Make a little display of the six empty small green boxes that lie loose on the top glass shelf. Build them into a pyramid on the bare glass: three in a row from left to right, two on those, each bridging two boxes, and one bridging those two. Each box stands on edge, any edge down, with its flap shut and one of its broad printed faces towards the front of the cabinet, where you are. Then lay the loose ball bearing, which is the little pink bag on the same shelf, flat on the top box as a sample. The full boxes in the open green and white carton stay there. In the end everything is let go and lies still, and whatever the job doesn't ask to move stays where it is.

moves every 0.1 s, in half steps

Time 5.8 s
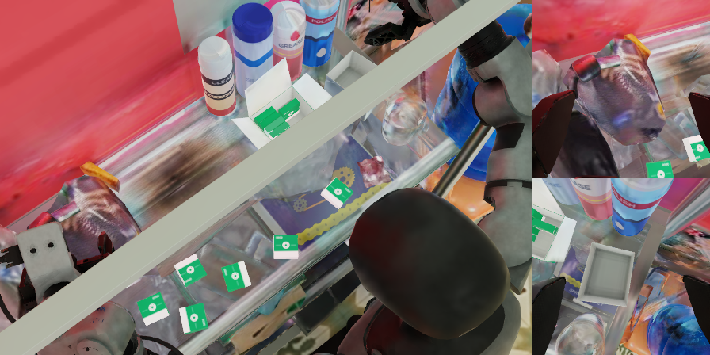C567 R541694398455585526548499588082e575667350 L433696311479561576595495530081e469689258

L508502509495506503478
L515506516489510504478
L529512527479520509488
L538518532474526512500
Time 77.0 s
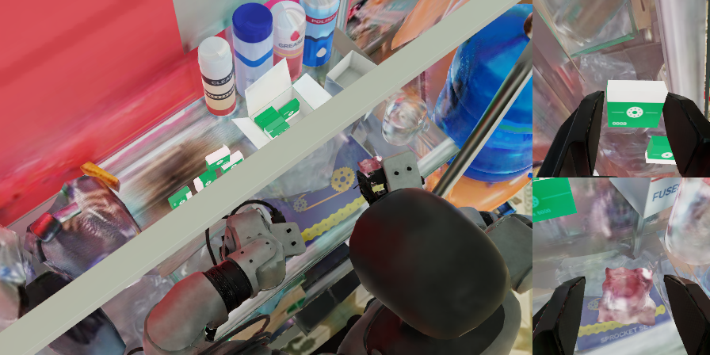C567 R543733355470549582594499534054e602713317 L487736311490599496533500406040e471678279

L499496504
L499496504
L499496504
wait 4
L500490503506492487500
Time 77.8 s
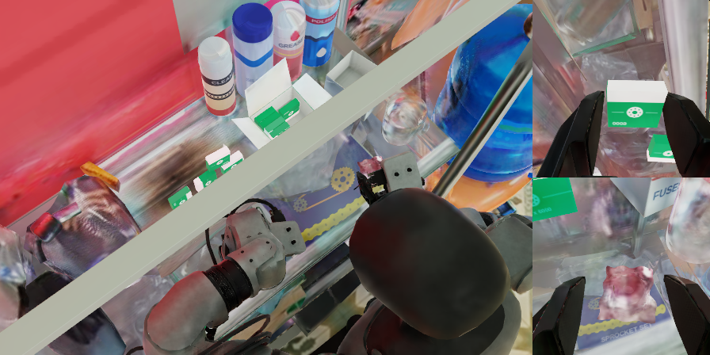C567 R543733354470549582594499534054e602713316 L487735311490599497534501406040e471678278

L500482506511482475500
L499476510514476465500
L501474514517476465500
L500474518519476466500
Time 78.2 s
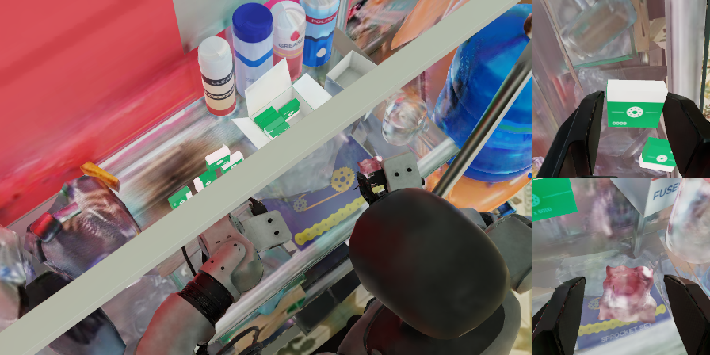C567 R543733354470549582594499534054e602713316 L486732312508600505547500412040e469679271

L500474518520474467500
L496474523522472468500
L496474523522472468500
L494474526525472471500
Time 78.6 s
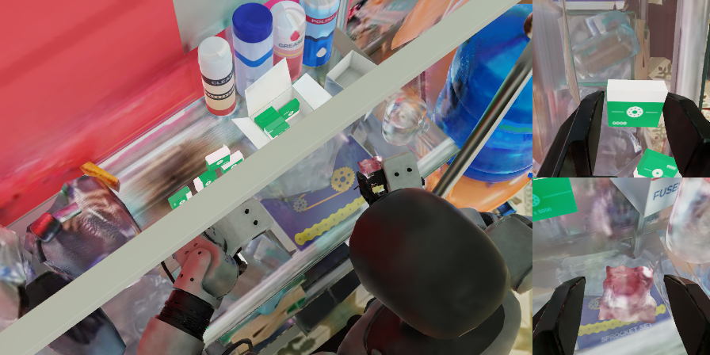C567 R543733354470549582594499534054e602713316 L485728316525595519562500421040e469681264

L492474525526470472500
L491474526528468474500
L491474529526468475500
L490476531527468478500
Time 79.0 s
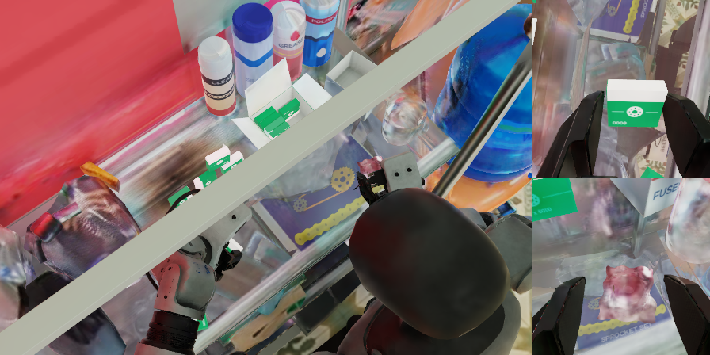C567 R543733354470549582594499534054e602713316 L483725320533586538576500435040e469683259

L487476531527468478500
L485478530528466479500
L484478531528464482500
L484478531529464485500
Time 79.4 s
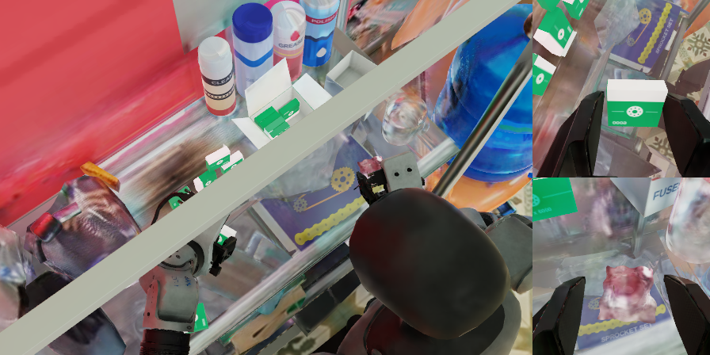C567 R543733354470549582594499534054e602713316 L481723325532576557588499452040e469685255

L484476531530464486500
L483478530530464489500e507526477
L484478531530464489500e508528481
L486476532531464492500
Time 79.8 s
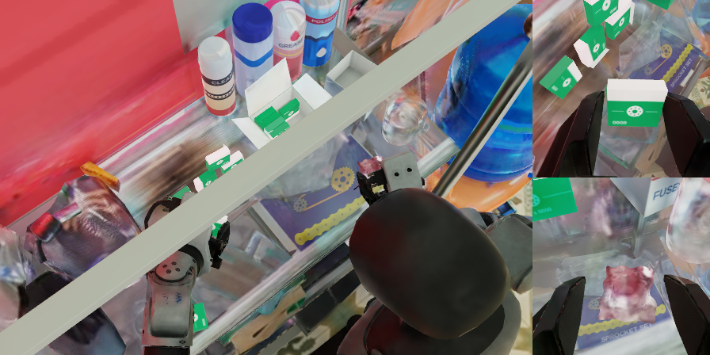C567 R543733354470549582594499534054e602713316 L477721330521563575596499473040e470690251

L484474531531462495500
L485480530529462496500
L484482528528462498500
L485482527527462499500
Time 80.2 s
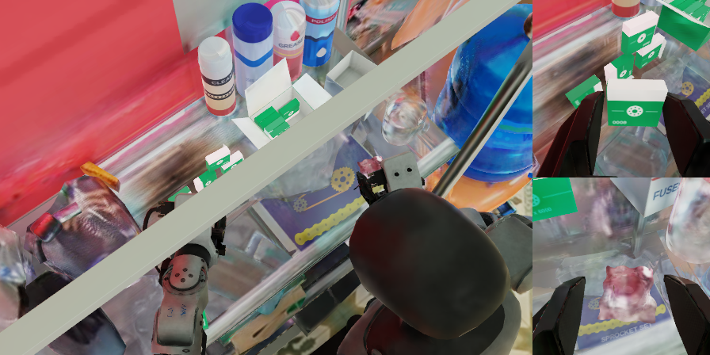C567 R543733354470549582594499534054e602713316 L474719335503549587600500497040e472695250

L485486524526462501500
L483488523524462502500
L482490521525460505500
L480492520522458508500
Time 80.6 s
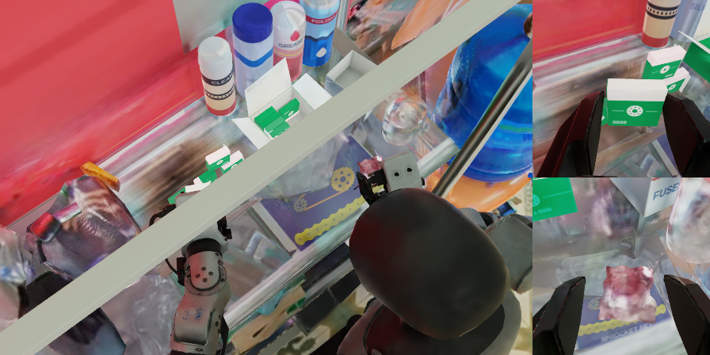C567 R543733354470549582594499534054e602713316 L471717340481536591598498521040e474703252

L483496517519458508500
L483496514518458510500
L482498511517460511500
L488498505512474510500
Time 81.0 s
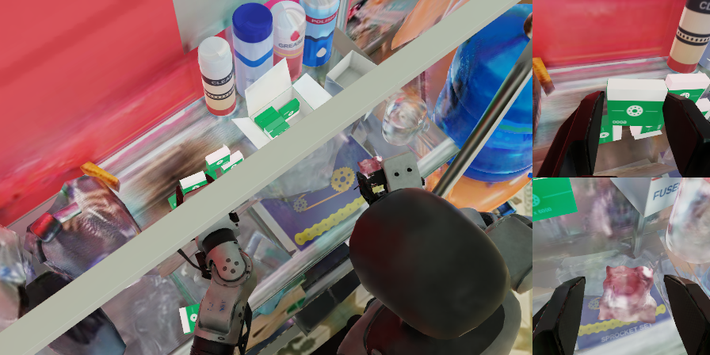C567 R543733354470549582594499534054e602713316 L468717343459525588590498543040e478711258

L486498504509474511500
L488498505509470511500
L492500506509474508500
L490502505508478509500
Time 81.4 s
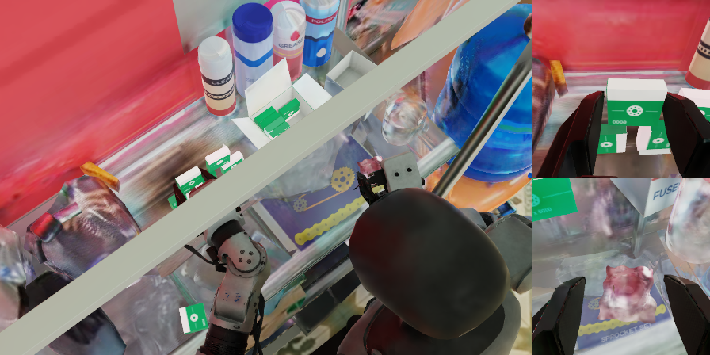C567 R543733354470549582594499534054e602713316 L466717344444519581582498557040e481715262

L489502507506484508500
L495500506505488507500
L496498502502494504500
hold
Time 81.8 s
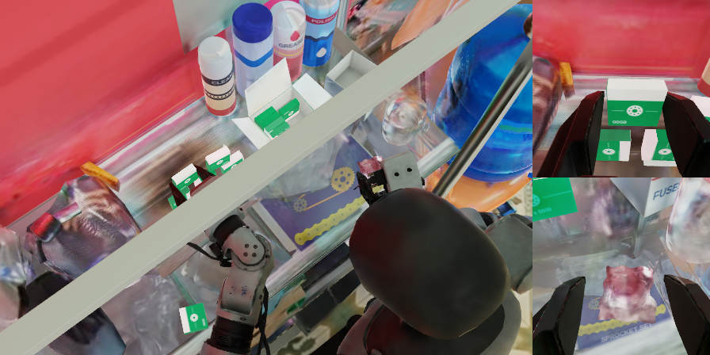C567 R543733354470549582594499534054e602713316 L464718345438516577578499562040e483717265

L504498498
L504498498
L504498498
L504498498
L504498498
L504498498
L506498500
L506498500
hold
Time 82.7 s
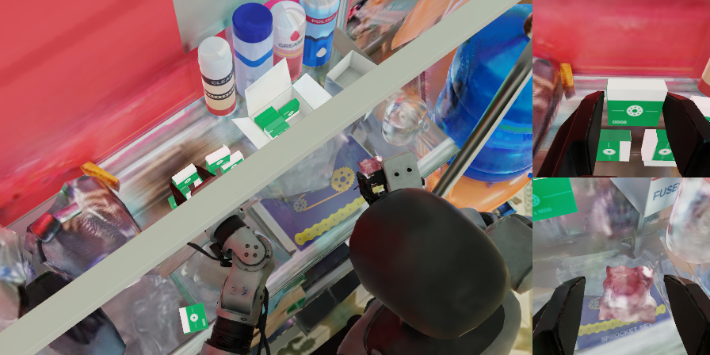C567 R543733354470549582594499534054e602713316 L465717345438515577578500562040e483717265

hold
L506508502
L510516503503504500500
L507520504
L505520504
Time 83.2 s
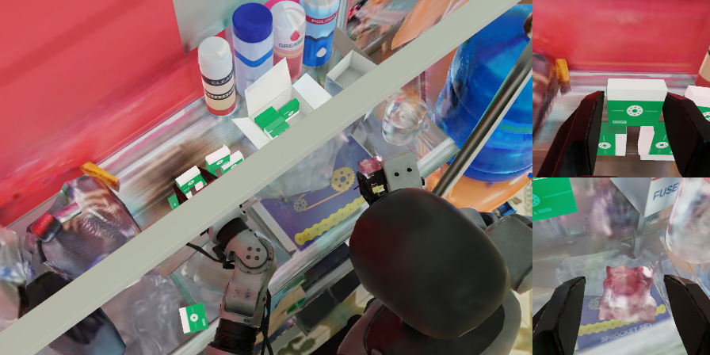C567 R543733354470549582594499534054e602713316 L466720346439515578579499562040e484718264

L503514503
L503512503
L502510501
L502508501
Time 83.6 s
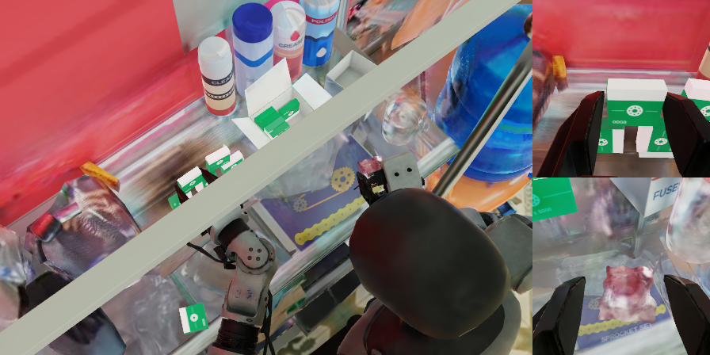C567 R543733354470549582594499534054e602713316 L466721346439514578579499561040e485718264

L500506500500500500514
L500504500500500500506
hold
hold
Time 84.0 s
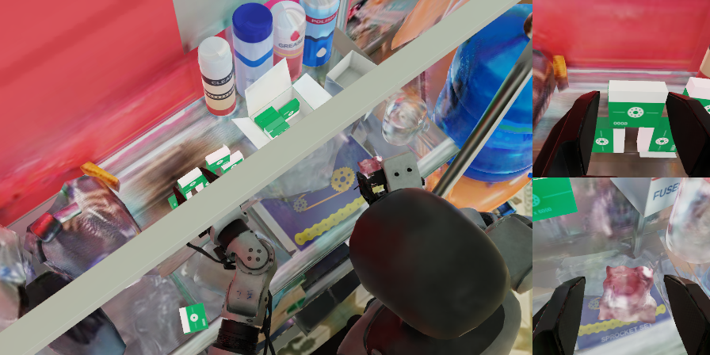C567 R543733354470549582594499534054e602713316 L466722346439514578579499562046e485719264

hold
hold
hold
L504500495
L508498491
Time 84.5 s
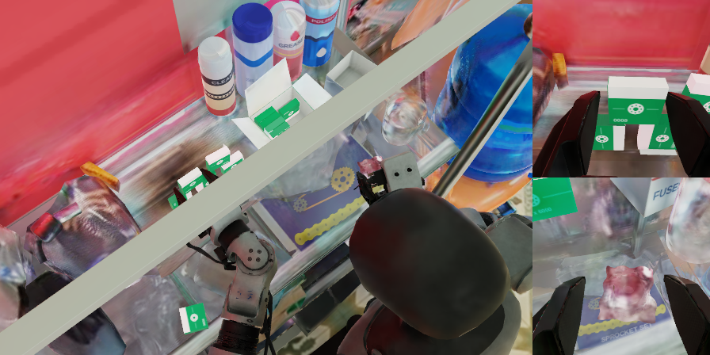C567 R543733354470549582594499534054e602713316 L466722346439515578579499561046e485719263

L516494482
L519492477
L522492474496504502500
L524490475493506505500
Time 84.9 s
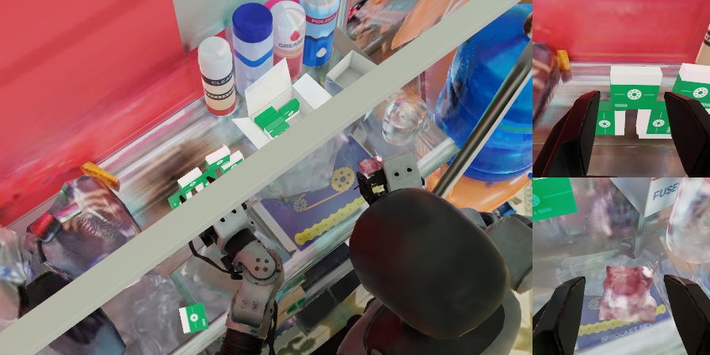C567 R543733354470549582594499534054e602713316 L469721342440514578579500561046e485718260

L524494475482516506500
L525498477474524506500
L522500477467530508500
L524498478468530507500
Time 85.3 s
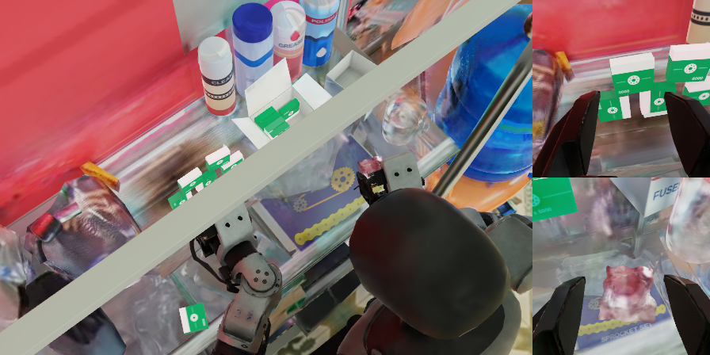C567 R543733354470549582594499534054e602713316 L472721337449523583586515549046e480713256

L524500475468530507500
L524500475468530507500
L521500473467530508500
L519500472465530507500
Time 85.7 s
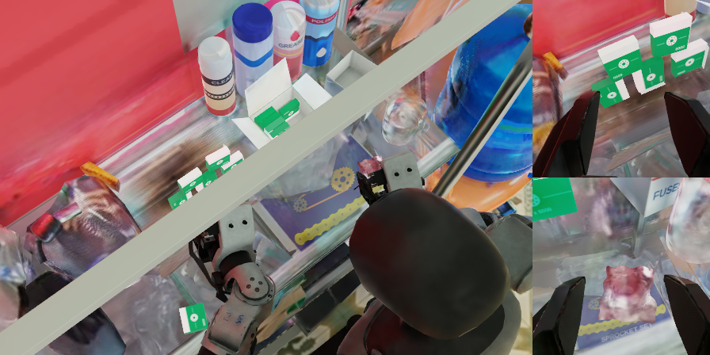C567 R543733354470549582594499534054e602713316 L475720333462537585591528529046e475703252

L517502467465530507500
L516504466465530507500
L513504464465530507500
L510504464465530510500
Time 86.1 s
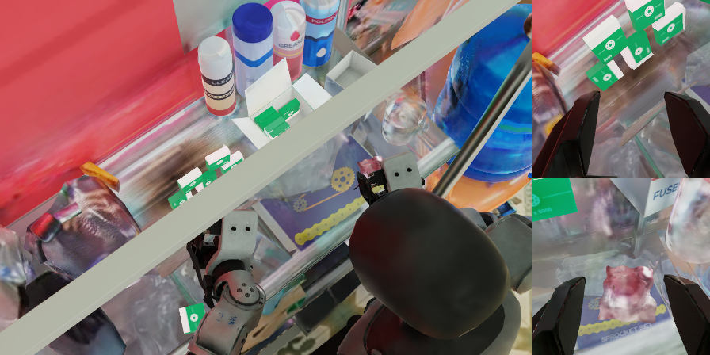C567 R543733354470549582594499534054e602713316 L477720327474552581592538505046e472693249

L507506461465530510500
L505506460465528510500
L501506459465528510500
L501506459465528510500
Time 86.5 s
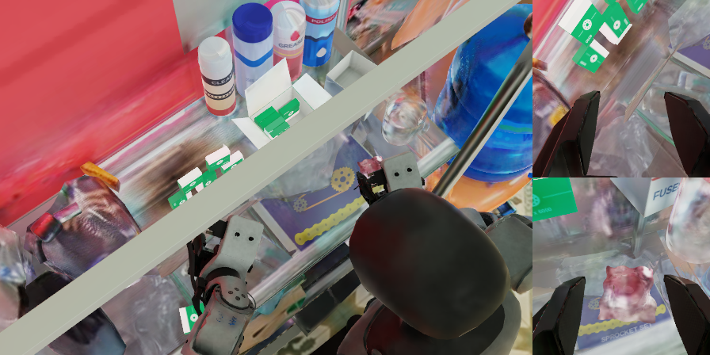C567 R543733354470549582594499534054e602713316 L478721320485567573589542480046e471684247

L494506458465526510500
L491504458467526511500
L487506457466526513514
L485508456466526513514
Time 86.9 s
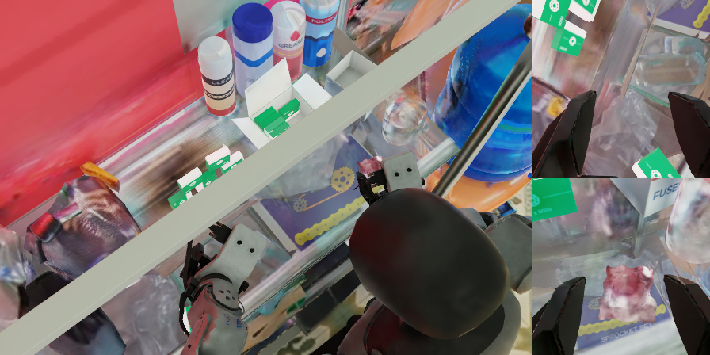C567 R543733354470549582594499534054e602713316 L478722313493580560580540456055e472679245

L484510457467526514508
L482510456467526514500
L484510460467526514500
L483510462467526514500
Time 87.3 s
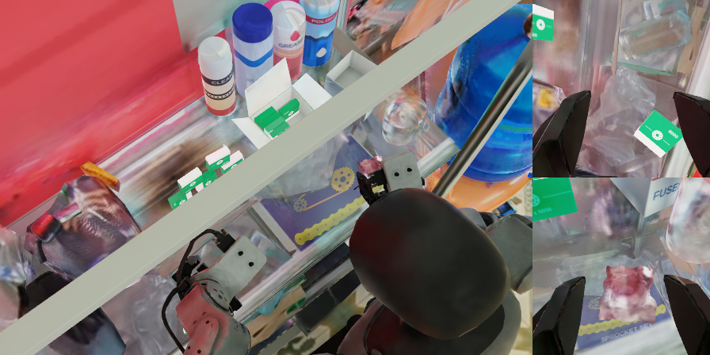C567 R543733354470549582594499534054e602713316 L477724306496590544568535435059e473676244

L483512462467526514500
L483514462467526514500
L480514465467526514500
L480514468467526514500
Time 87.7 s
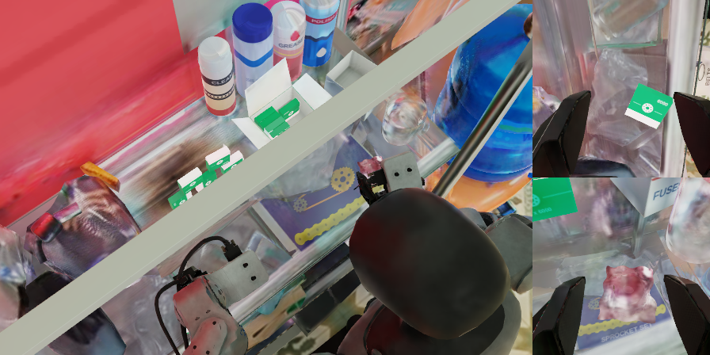C567 R543733354470549582594499534054e602713316 L475726300495597526551524418059e473676245

L481516473468524512500
L481516476471522512500
L483512483478516510500
L485510487481514510500
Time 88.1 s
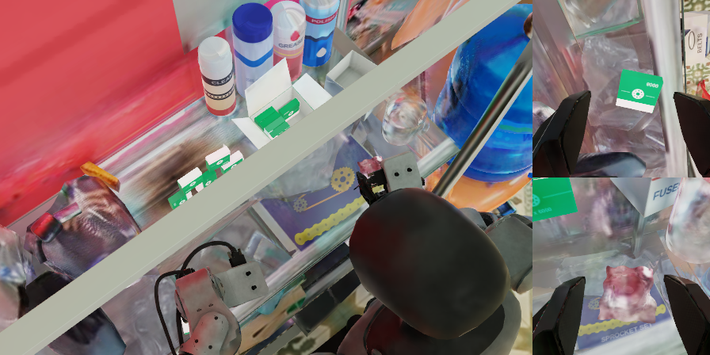C567 R543733354470549582594499535054e602713316 L474729296492599511537513408059e471678247

L488512490481514510500
L488514490479514509500
L488512492479512509500
L490512494482512509500
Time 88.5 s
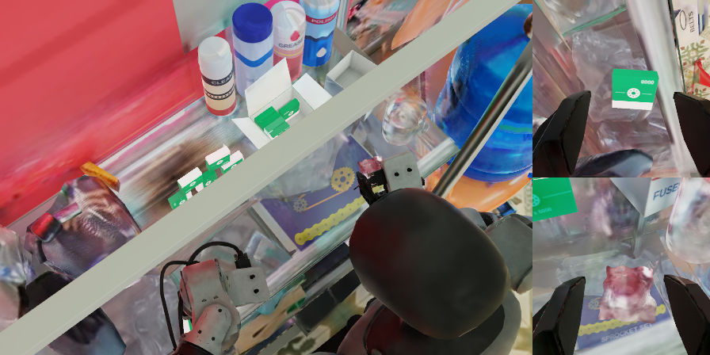C567 R543733354470549582594499535054e602713316 L473731295488599500527504404059e470680251

L490506497489506507500
L491502498e499490504
L493498499e500488503
L497502497
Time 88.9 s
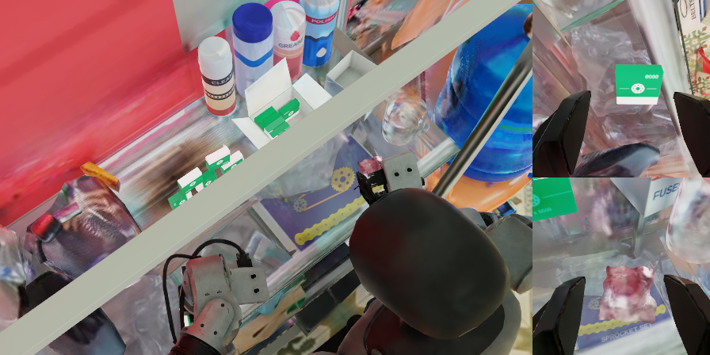C567 R543733354470549582594499535054e602713316 L472731295485599498523502403059e470679252

L499506492498494496500
L500502497
hold
hold
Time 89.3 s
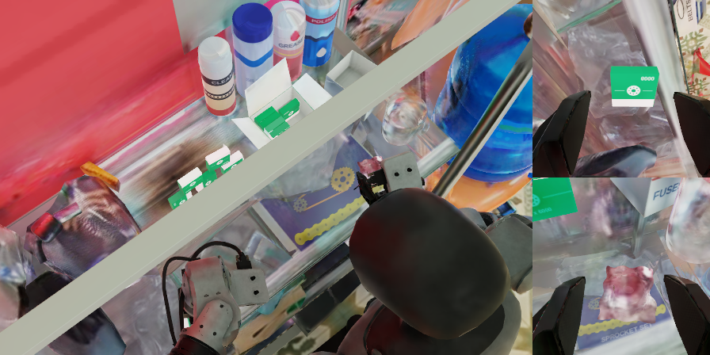C567 R543733354470549582594499535054e602713316 L472732295485599497524501403059e470679252

hold
L494512498
L491524495
L491520495
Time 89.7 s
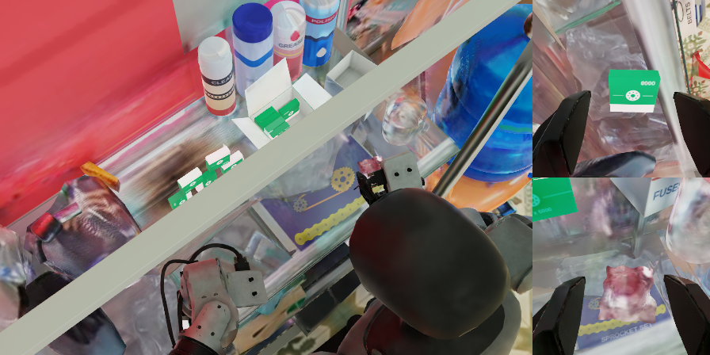C567 R543733354470549582594499535054e602713316 L472734294487599497525501403059e470680252

L494518498
L494518500
L496516499
L493512499
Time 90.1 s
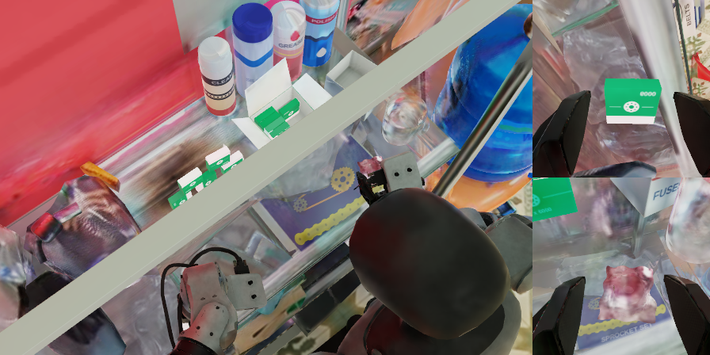C567 R543733354470549582594499535054e602713316 L472737294487599497525500403059e470681252

L494510500e499492507
L494506500500498503495e499492507
L498504496497498500495
L502508491496496499490
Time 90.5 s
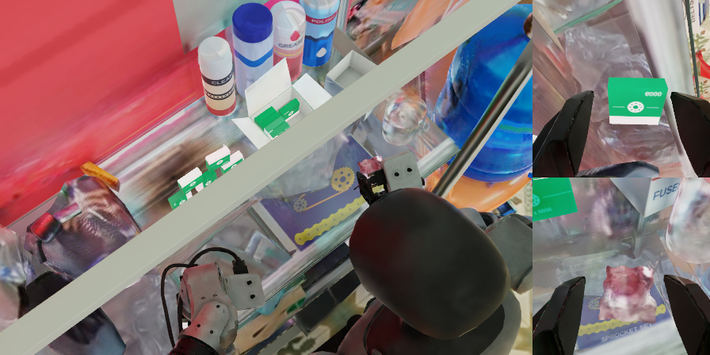C567 R543733354470549582594499535054e602713316 L471738294486599498525501403053e470680253

L500504497498498499490
L498502499500498500490
L498500499500498500490
L500500497500498500490
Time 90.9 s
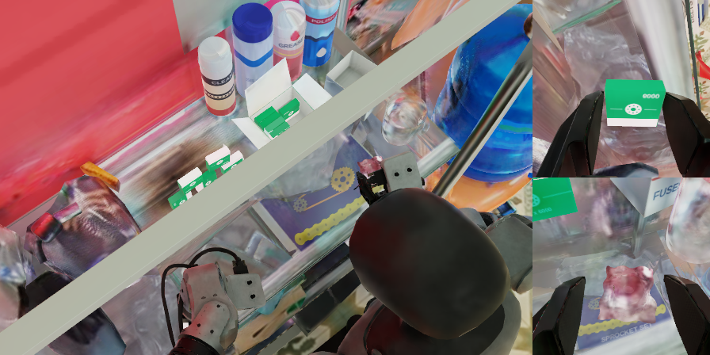C567 R543733354470549582594499535054e602713316 L471738294486599497526501403040e470680253

L500500497498498499490
L498500499498498499495
L498500499498498499495
L499488502504496498495
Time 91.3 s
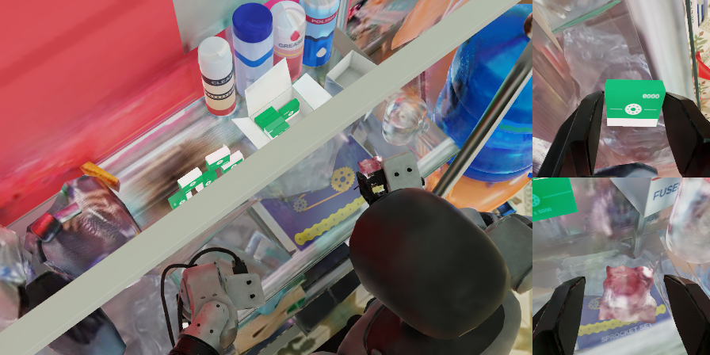C567 R543733354470549582594499535054e602713316 L471738294486599497526501404040e470680253

L500474503507494498505
L502476504507496498500
L505488504
hold
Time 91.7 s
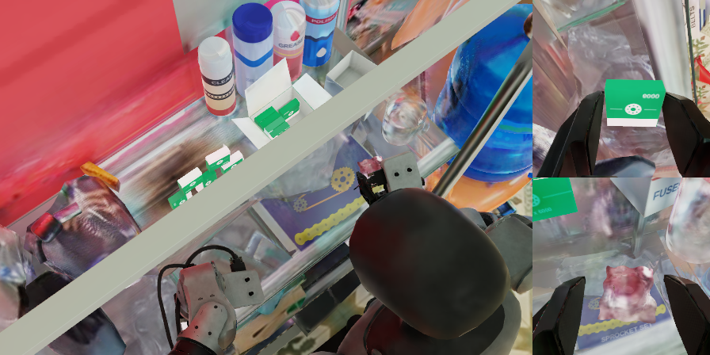C567 R543733354470549582594499535054e602713316 L471735295487599500529503404040e470679251

hold
hold
L500486506511488496500
L502476513522478493500
L504472520530472489500
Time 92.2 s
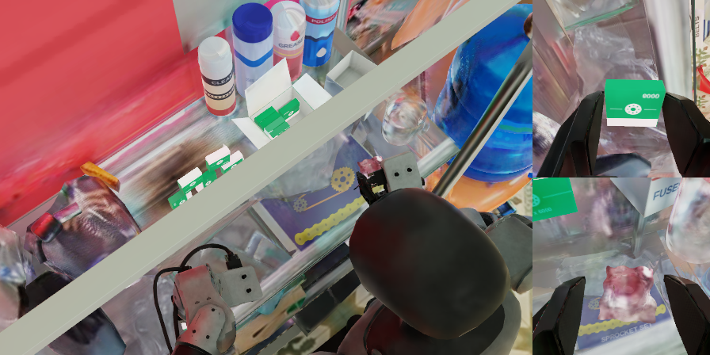C567 R543733354470549582594499535054e602713316 L471733296489599507536510407040e471677249

L506472524534472487500
L507470529534472487500
L508470531534472487500
L508470533533472489500
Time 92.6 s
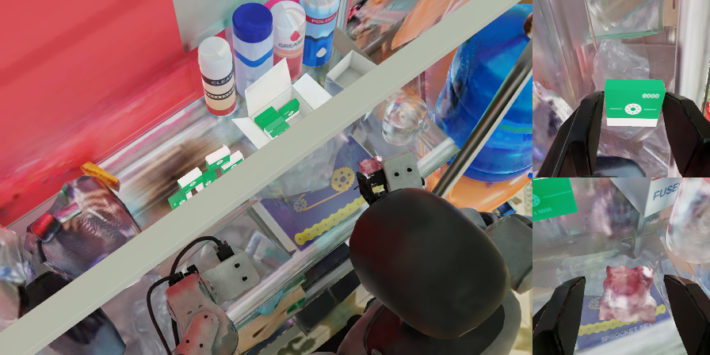C567 R543733354470549582594499535054e602713316 L472728301493596526553526419040e472675246

L506470534532470488500
L507472538532470488500
L505472541534470487500
L503472542534470487500
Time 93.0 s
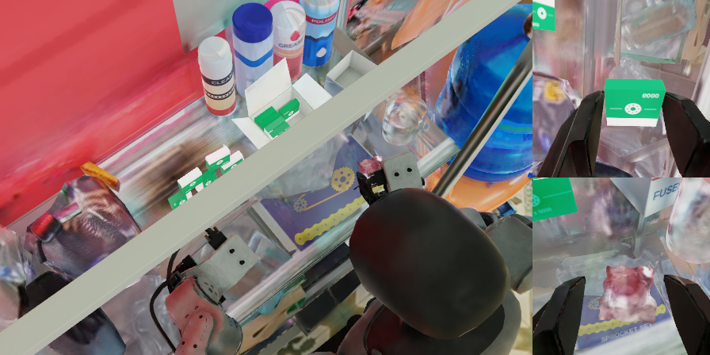C567 R543733354470549582594499535054e602713316 L473723308493590544567536436040e473674245

L506472542533470486500
L505472544532468488500
L504474545532468488500
L501474545532468488500
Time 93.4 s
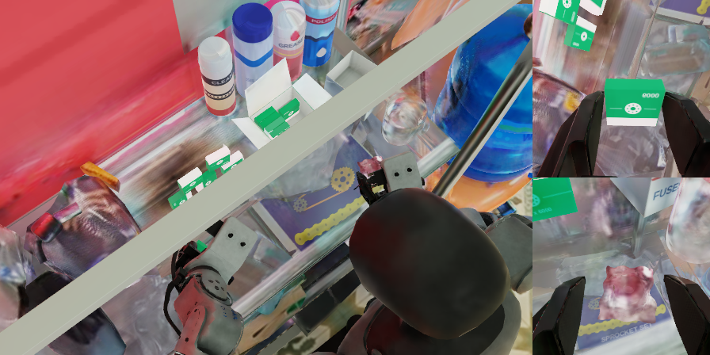C567 R543733354470549582594499535054e602713316 L474718315490580559579542456040e472675247

L499474547533468486500
L498476548533468486500
L500476550534468487500
L500476550534468487500
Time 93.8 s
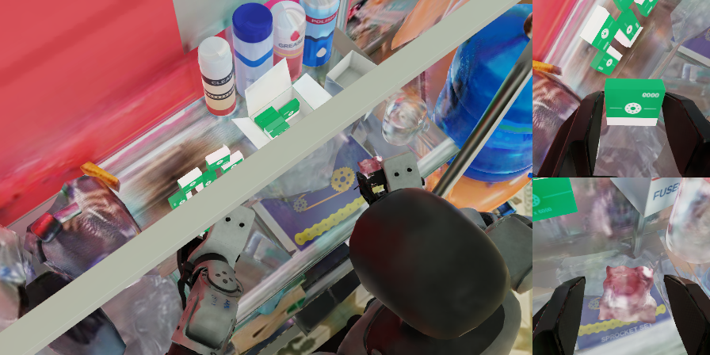C567 R543733354470549582594499535054e602713316 L475715324484568571588542479040e470678250

L498476548534468487500
L495476549534468487500
L494478547536468489500
L492480546534468487500
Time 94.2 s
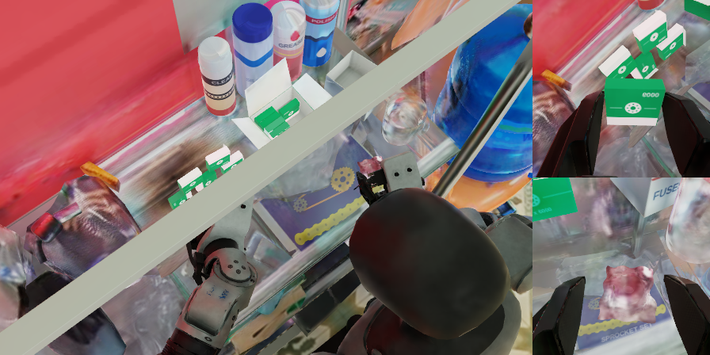C567 R543733354470549582594499535054e602713316 L476711332475554581593538504040e469684255

L494482544534468487500
L492482543534468487500
L489484541535468490500
L483482538535466493500
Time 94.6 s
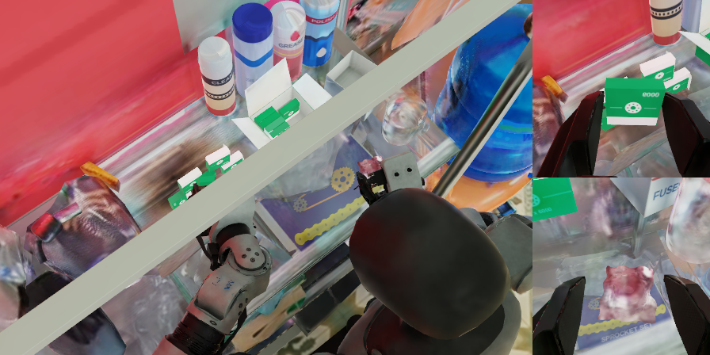C567 R543733354470549582594499535054e602713316 L476709340465540584593526526040e470692262

L483482538535466493500e516558540
L481484534536466491500e520560538
L480482530535468493500
L479478519527476499500
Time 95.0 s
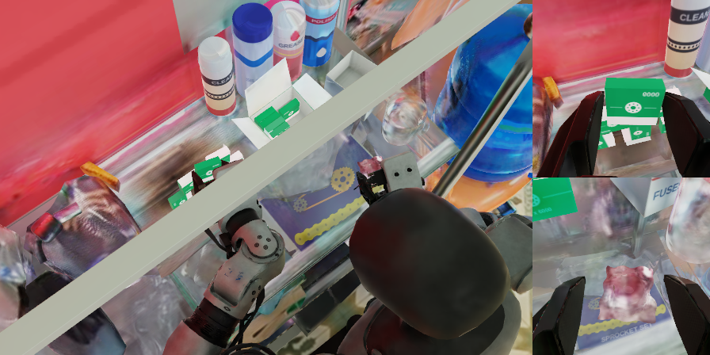C567 R543733354470549582594499535054e602713316 L474709346452528583588513546040e473702268

L484484515524480499500
L487492515523480498500
L490492518525480495500
L486492514520482498500
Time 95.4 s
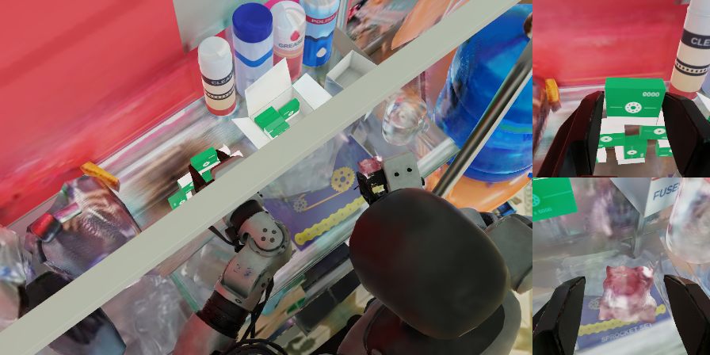C567 R543733354470549582594499535054e602713316 L473708349443520580582504557040e476706272

L487494512517484499500
L488494511513488500500
L494494508509494502500
L496494502
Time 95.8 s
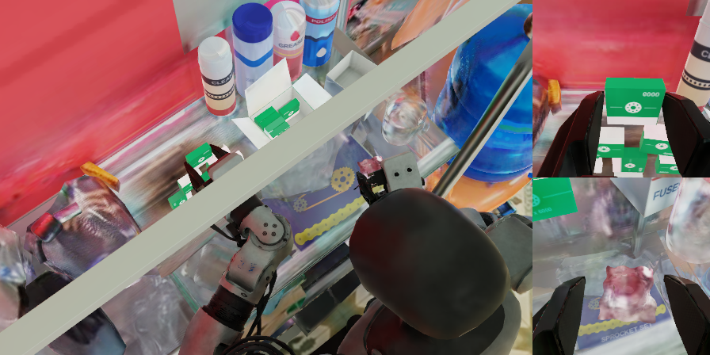C567 R543733354470549582594499535054e602713316 L471708350439516577578500562040e478708274

L502494501
L502494501
L502492501
L502492501
L502492501
L502492501
L502494501
L502494501
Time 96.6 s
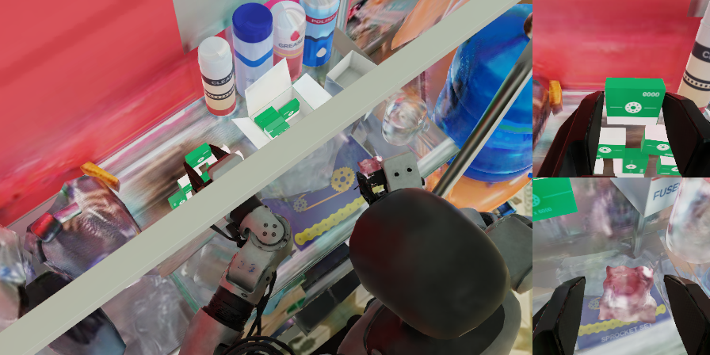C567 R543733354470549582594499535054e602713316 L471708350438515577578500562040e478708273

L502494501
L503496503
L502496501
L502496501
L502496501
L502496501
L502496501
L502496501
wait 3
L505504504501502498500
L510514506
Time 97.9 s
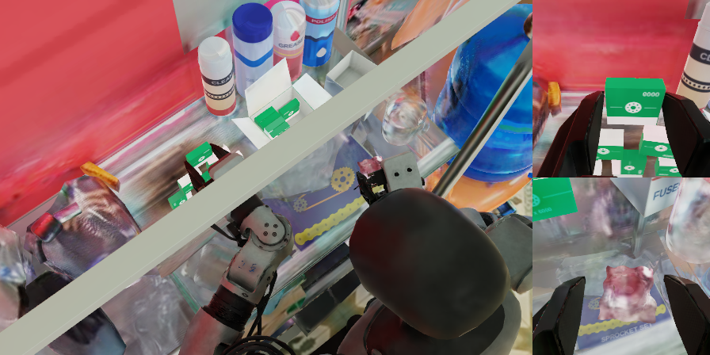C567 R543733354470549582594499535054e602713316 L471708350439514578578500562040e478709274

L506520505
L503522503
L500518500
L500514500
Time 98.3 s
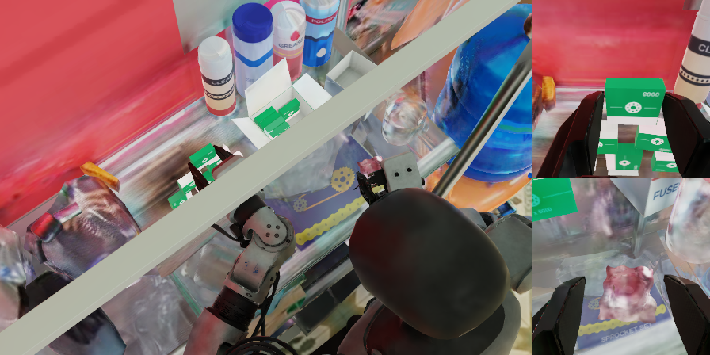C567 R543733354470549582594499535054e602713316 L472711351439514578579499562040e479710274

L500510500
L500508500
L500506500498500499514
L500506500498500499506
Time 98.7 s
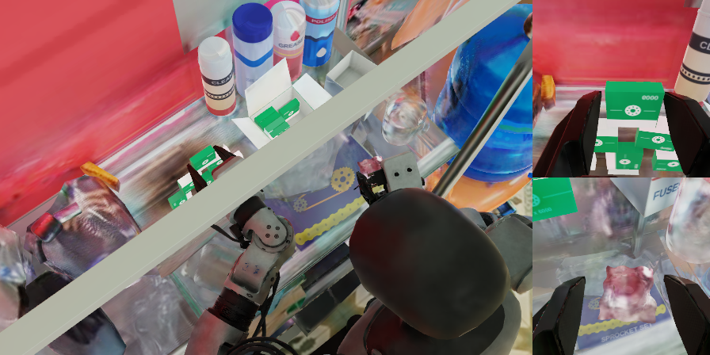C567 R543733354470549582594499535054e602713316 L472711351439514578579499562046e479711273

L500504500
L500504500
L501504498
L501504498
L500504500
L504504495
L508502491
